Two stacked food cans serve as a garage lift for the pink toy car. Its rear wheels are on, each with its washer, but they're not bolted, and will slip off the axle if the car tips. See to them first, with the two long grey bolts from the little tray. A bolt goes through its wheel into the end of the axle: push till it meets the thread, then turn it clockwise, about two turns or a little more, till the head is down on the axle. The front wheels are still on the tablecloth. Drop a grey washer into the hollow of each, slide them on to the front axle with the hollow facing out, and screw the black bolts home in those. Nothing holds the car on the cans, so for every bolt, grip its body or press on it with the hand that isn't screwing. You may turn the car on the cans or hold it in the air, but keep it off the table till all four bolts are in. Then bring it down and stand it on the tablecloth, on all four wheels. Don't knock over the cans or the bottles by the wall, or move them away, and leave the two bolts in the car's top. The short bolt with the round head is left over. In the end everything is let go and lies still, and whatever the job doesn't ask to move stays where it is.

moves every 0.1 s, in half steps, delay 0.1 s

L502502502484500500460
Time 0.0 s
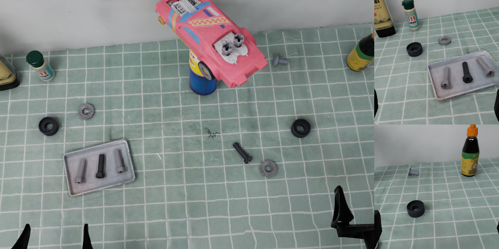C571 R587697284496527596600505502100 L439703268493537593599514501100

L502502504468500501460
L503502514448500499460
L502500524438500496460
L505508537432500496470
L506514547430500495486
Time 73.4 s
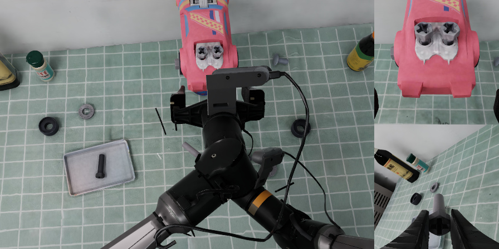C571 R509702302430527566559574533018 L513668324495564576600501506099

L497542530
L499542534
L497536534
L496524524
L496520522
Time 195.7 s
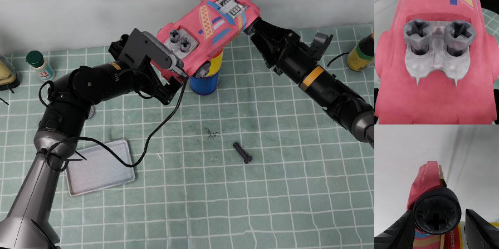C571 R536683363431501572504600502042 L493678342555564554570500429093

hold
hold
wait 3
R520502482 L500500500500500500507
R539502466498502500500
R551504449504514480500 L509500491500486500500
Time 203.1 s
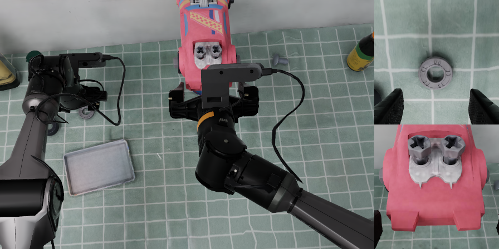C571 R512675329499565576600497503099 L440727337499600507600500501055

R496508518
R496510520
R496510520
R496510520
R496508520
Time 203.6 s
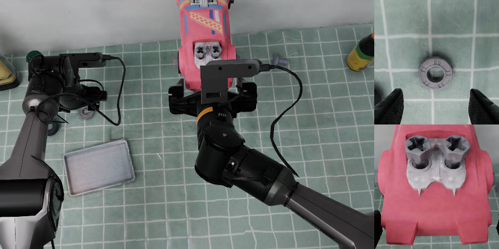C571 R512677332499565576600497503099 L440727337499600507600500501055

R497504516
R497500510
R497498508
R497498506
R497498506
R497498506
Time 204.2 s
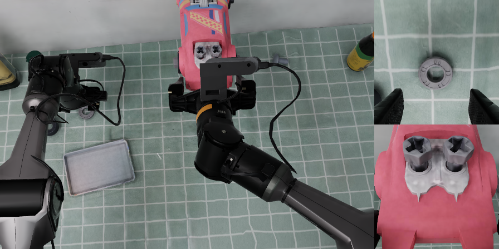C571 R512678333499565576600498503099 L440727337499600507600500501055

R498498504500500502495
R500500502500500502495
R500500502500500502494
R500500500500500502494
R500500500500500500494
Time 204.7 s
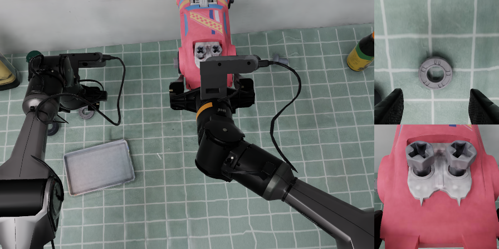C571 R512678334498565576600499504093 L440727337499600507600500501055

R502502500500502500494
R502500500500502500495
R502500500500502500507
hold
hold
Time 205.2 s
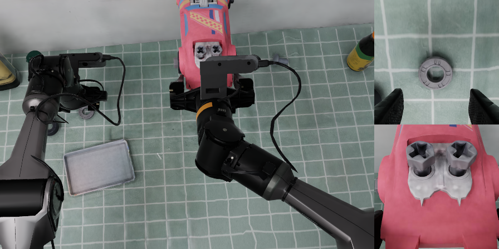C571 R512678334498565576600499504093 L440727337499600507600500501055

hold
hold
R512500499500486500490
R524502500500472500490
R534502503500460498490
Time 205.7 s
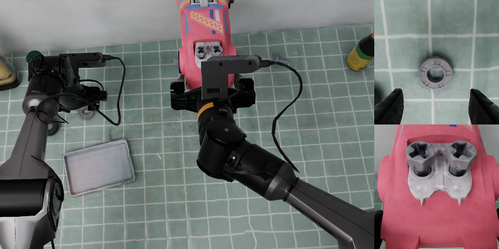C571 R513678334494565576600499508093 L440727337499600507600500501055

R538500506500454498490
R535500507500452500490
R533500507500450500490
R531500509500450500490
R531498511502450500490
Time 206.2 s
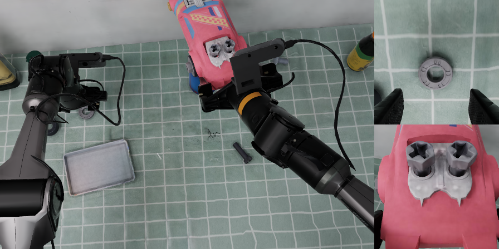C571 R522678337472566570592499538093 L440727337499600507600500501055

R529500515502450500490
R527502515502450500490
R521502514502452500490
R519502516502452502490
R511500513500460502490
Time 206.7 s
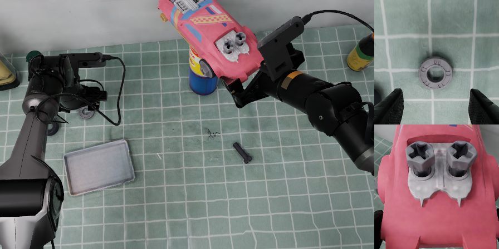C571 R529678341451566557576500565093 L440727337499600507600500501055

R507500511500468500490
R498500504500480502490
R494500499500488502490
R492502497500494502490
R490502495
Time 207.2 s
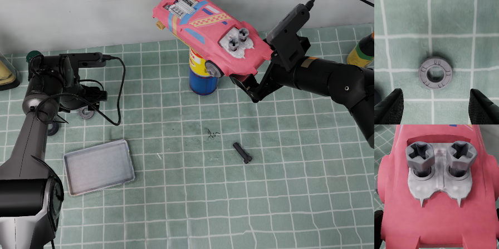C571 R531678343444566551567500574093 L440727337499600507600500501055

R490502495
R490500495
R492502495
R494500497
R496500498
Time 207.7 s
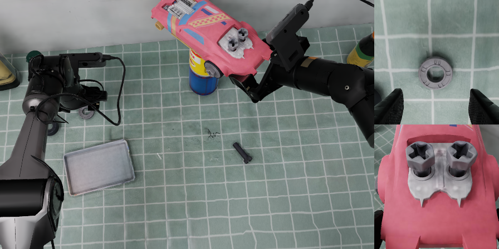C571 R531678343444565550567500575093 L440727337499600507600500501055

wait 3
L500516502
L500532504
L499546506
L498558504
L498558502
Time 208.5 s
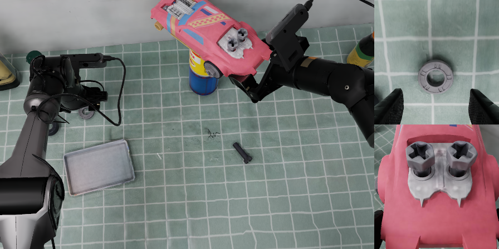C571 R531678343443565550566500575093 L440731338499600507600501502055

L500552502
L502540502
L502534500
L500526498
L500520498
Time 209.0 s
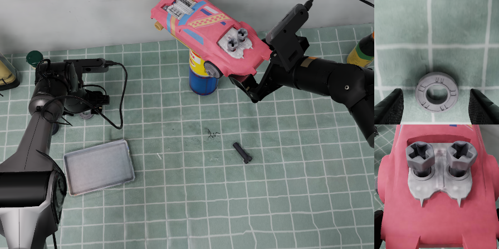C571 R531678343443565550566500575093 L440736339499600506600501502055

L500516498
L502516498
L502514498
L502514498
L500512498500500500476
L500508498500500500476
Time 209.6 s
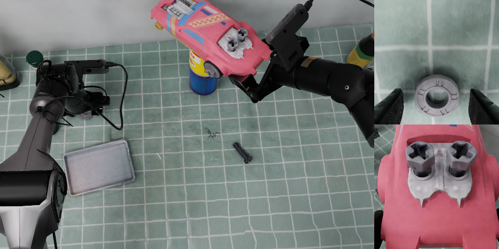C571 R530678343443565550566500575093 L440737339499600506600501502049

L500504498500500500488
L500502498500500500495
L500502498500500500495
L500502498500500500495
L500478500500500500505
L500454500
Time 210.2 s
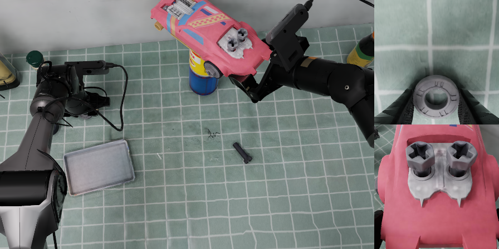C571 R530678343443565550566500575093 L440738338499600507600501502036

L474440475498496500500
L448428453496490500500
L426442435498484500500
L415466422498478500500
L427480425500476500500
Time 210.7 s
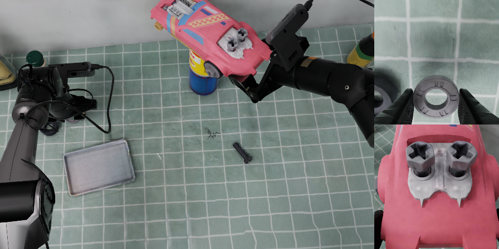C571 R530678343443565550566500575093 L430730329499600503600501508036

L439480440506478501500
L455476462508482501500
L468476475508486501500
L483478490508490501500
L492482499506494499500
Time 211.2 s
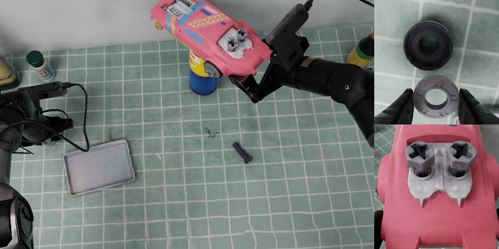C571 R530678343443565550566500575093 L422729319498600504598501518036

L496484504506496499500
L497484506
L497484506
L497482506
L498486504
